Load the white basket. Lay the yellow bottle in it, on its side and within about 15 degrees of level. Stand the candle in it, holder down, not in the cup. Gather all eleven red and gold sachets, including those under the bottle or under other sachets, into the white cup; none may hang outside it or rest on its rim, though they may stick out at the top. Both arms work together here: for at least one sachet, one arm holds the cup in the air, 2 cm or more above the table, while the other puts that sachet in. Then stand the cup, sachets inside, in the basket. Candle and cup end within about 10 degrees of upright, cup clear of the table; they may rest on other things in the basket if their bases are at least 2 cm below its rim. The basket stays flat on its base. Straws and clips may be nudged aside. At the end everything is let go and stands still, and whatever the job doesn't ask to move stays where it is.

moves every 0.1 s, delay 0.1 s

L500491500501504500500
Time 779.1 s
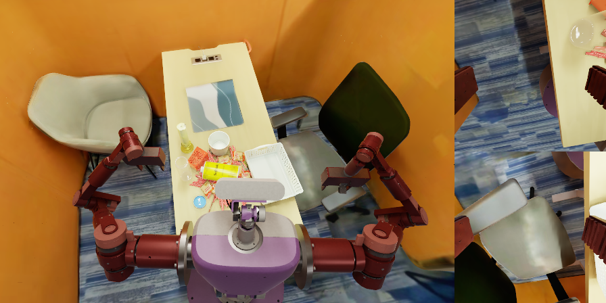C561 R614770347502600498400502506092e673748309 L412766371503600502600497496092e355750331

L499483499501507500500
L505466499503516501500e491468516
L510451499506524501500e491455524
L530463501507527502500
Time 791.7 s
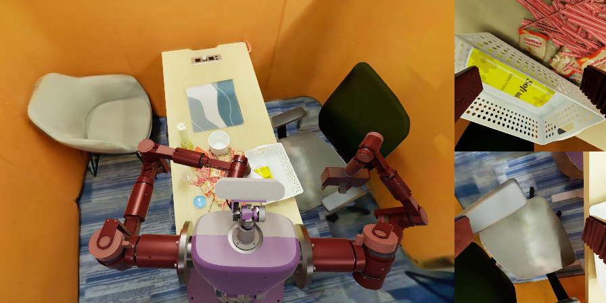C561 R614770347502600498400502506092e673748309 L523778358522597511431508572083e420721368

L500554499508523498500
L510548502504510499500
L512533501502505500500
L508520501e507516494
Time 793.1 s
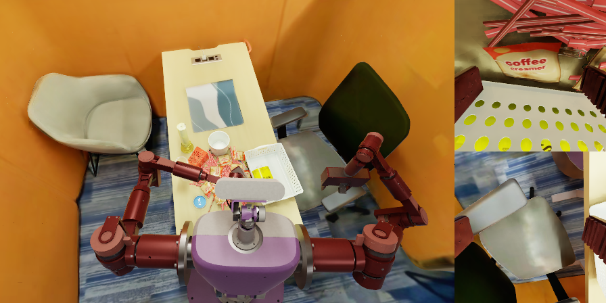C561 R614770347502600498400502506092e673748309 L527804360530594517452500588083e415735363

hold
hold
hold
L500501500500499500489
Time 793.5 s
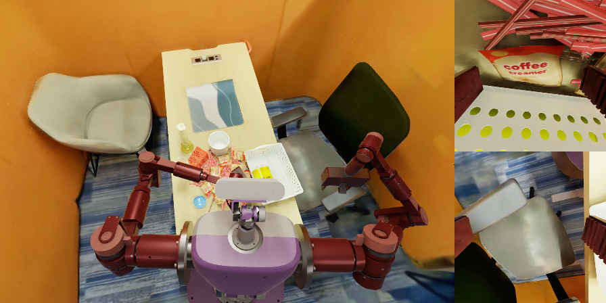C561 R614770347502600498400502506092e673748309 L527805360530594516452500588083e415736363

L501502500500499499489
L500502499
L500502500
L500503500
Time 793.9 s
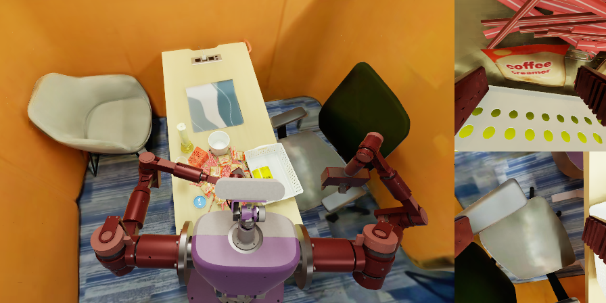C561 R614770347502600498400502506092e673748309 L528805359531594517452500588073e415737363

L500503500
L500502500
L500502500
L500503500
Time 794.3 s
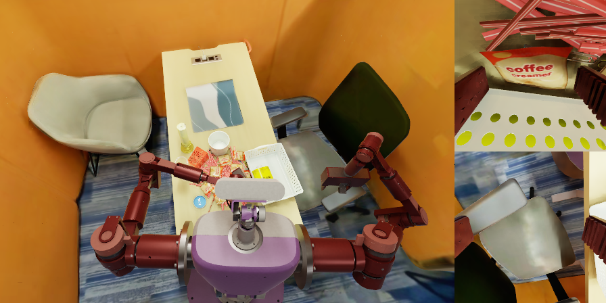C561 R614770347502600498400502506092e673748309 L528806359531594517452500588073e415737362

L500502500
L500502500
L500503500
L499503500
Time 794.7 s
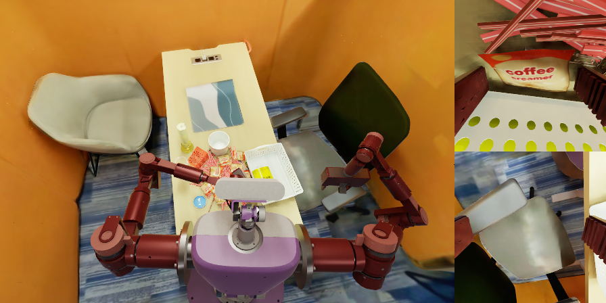C561 R614770347502600498400502506092e673748309 L528807359531594517452500588073e415738362

L499502500
L500500500
hold
L499500500
L499499500
hold
L500500500
L499502500
L499501500500500501474
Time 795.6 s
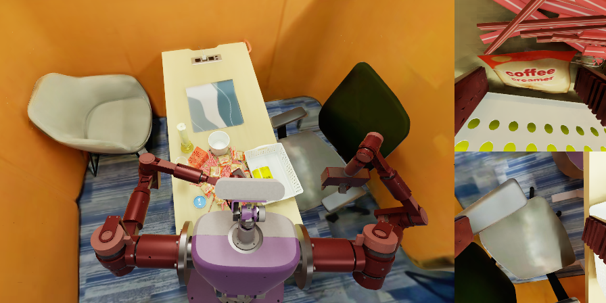C561 R614770347502600498400502506092e673748309 L528807359531594517452500588073e415738362

L500500500500500501474
L500500500500500500486
L500500500500500500486
L500500500500500500486
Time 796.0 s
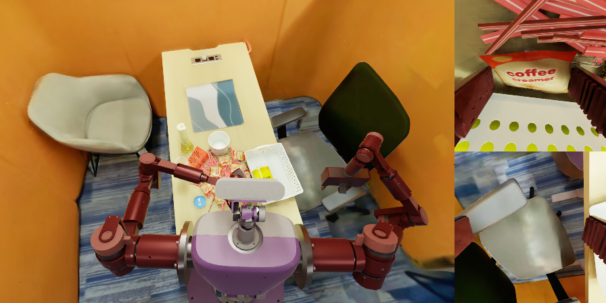C561 R614770347502600498400502506092e673748309 L528807359531594516452500588062e415738362

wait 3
L497494499
L494487499
L487472498
L482460497
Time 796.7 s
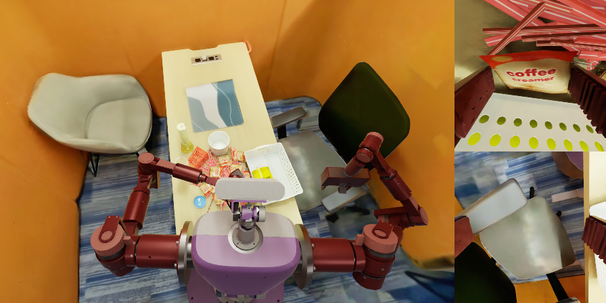C561 R614770347502600498400502506092e673748309 L526804358530594515452501588062e414736363

L478463516496492501490
L476470534493485503490
L472477544493483503490
L470481548493483503490e486490501
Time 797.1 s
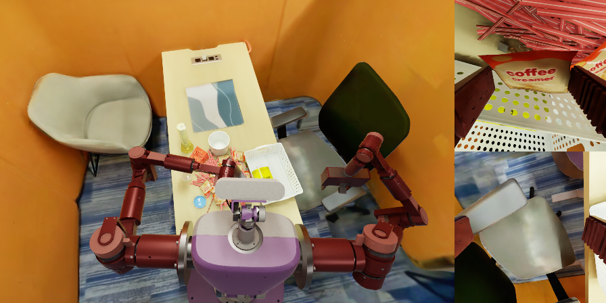C561 R614770347502600498400502506092e673748309 L514789370524596512437506578062e407728366

L469483550493484504490e490490502
L470484549493484504490
L470483549494483504490
L469483549495483504490
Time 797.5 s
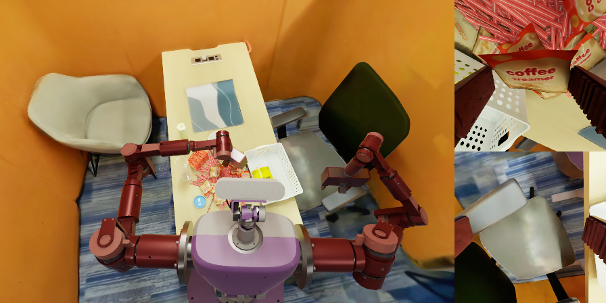C561 R614770347502600498400502506092e673748309 L501783392514599507419507559062e404722367

L469483549495484504490
L470483549495484505490
L472491546495482505490
L475499541496482505490
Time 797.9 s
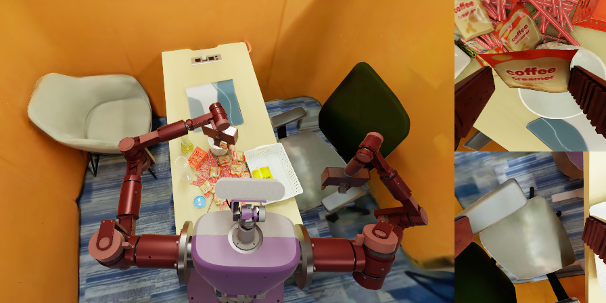C561 R614770347502600498400502506092e673748309 L490777412506600503408505538062e405716368

L486508522497488504490
L497516505498493503490
L500510501499497501490
hold
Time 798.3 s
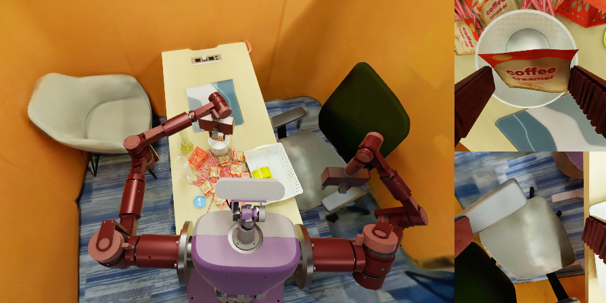C561 R614770347502600498400502506092e673748309 L485780421500600500403500523062e410714369

hold
hold
L503505501
L506510501
L504520500
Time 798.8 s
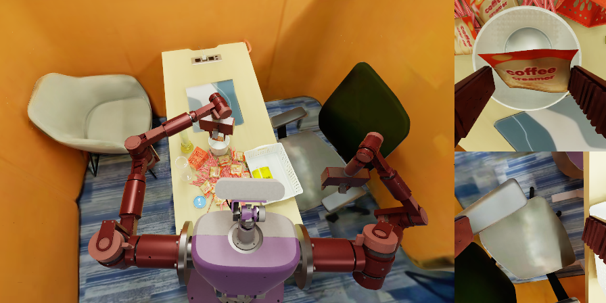C561 R614770347502600498400502506092e673748309 L485781421501600500403501522062e411715369

L501529500
L500532500
L500532500
L500524499
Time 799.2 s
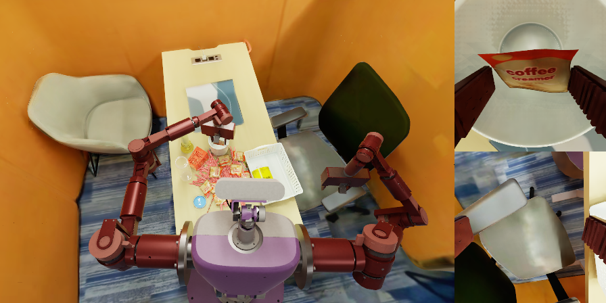C561 R614770347502600498400502506092e673748309 L486795421501600500403501522062e412720368

L500516499
L500508500500500500514
L500502500500500500507
L500490500
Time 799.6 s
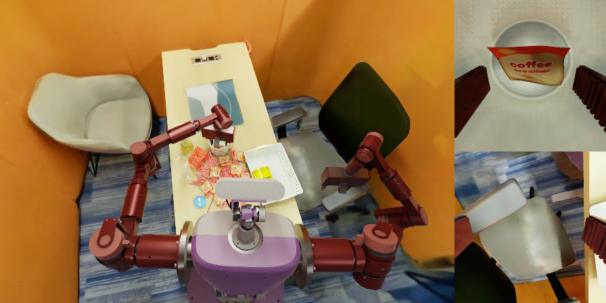C561 R614770347502600498400502506092e673748309 L486799421501600500403501522070e412722368

L500481500
L500463499500489499500
L500444501499478498500
L507456491498465496500
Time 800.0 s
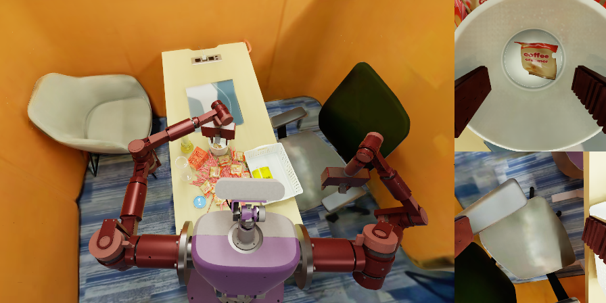C561 R614770347502600498400502506092e673748309 L487788420501600499401501510069e412719368

L514474481497453495500
L524501466495452495519
L531523455494453496519e497535492
L533530450493454496500e501541490
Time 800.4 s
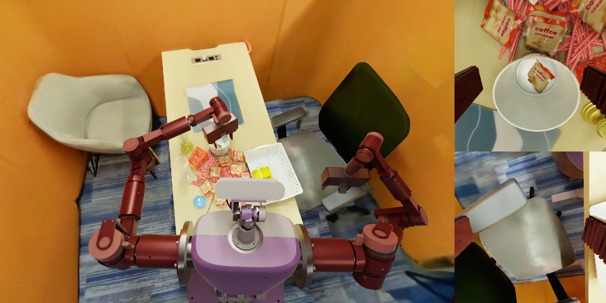C561 R614770347502600498400502506092e673748309 L493780409509600498419506442085e409719368

L533531450492453496500
L528532458491456497500
L523534465491459497500
L512529481495477498500
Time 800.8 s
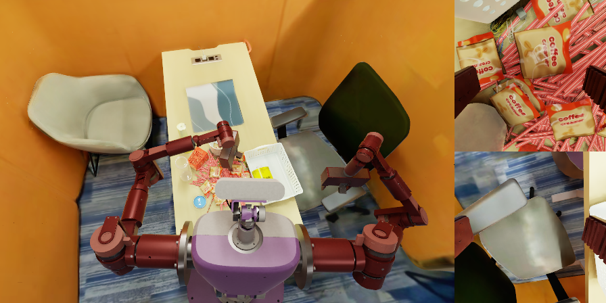C561 R614770347502600498400502506092e673748309 L507796388518598495487497401087e409735363

L503523495498496499500
L500511500
L500503499
hold
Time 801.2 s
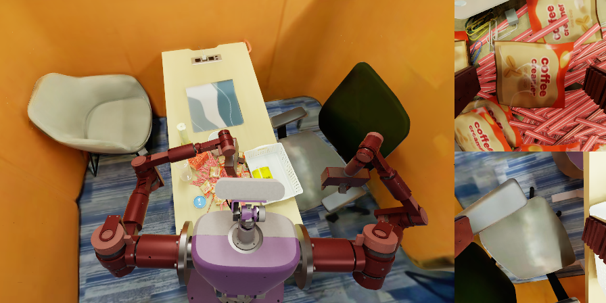C561 R614770347502600498400502506092e673748309 L508802386519598493490495401087e409741361

hold
L499501500500502500487
L499502500500503500487
L500502500500503500500
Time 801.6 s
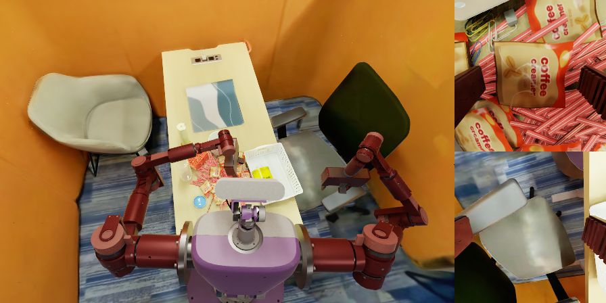C561 R614770347502600498400502506092e673748309 L508802386519598493489495401077e409741361

L500502499500503500500
L499502499
L499503500
L500503500
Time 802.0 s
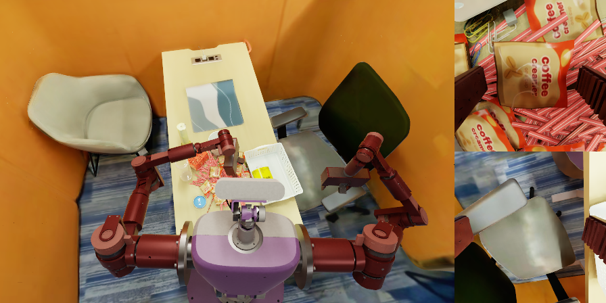C561 R614770347502600498400502506092e673748309 L508802386519598493486495401075e409741361

L500502500
L500502500
L500503500
L500503500
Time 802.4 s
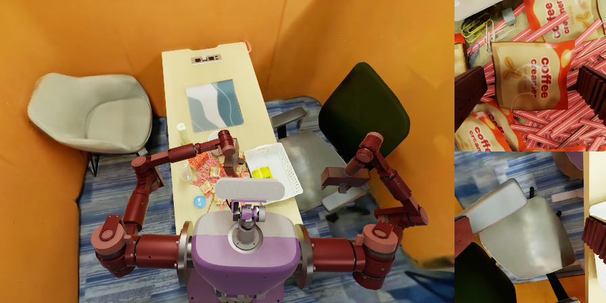C561 R614770347502600498400502506092e673748309 L508803386519598493486495401075e409741361

L500500500
L500500500
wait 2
L500501500499500500500
L500502500497500500500
L500502500497501500500
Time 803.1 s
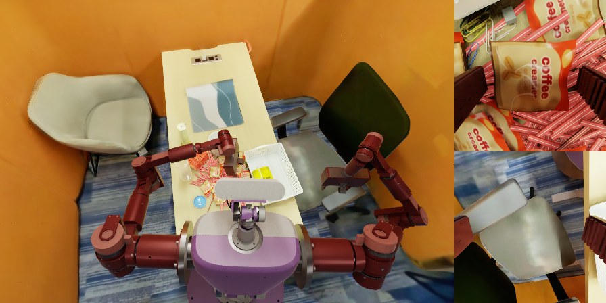C561 R614770347502600498400502506092e673748309 L508803386520598491487493401075e410741361

L499501500498502501500
L499501500497501501500
L500502500497501500500
L500502499497501500500
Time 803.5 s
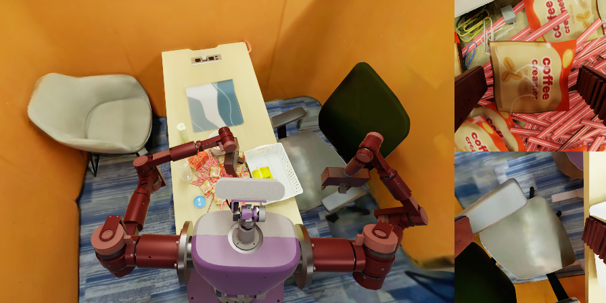C561 R614770347502600498400502506092e673748309 L508804386519597487486490402075e411741361

hold
hold
hold
hold
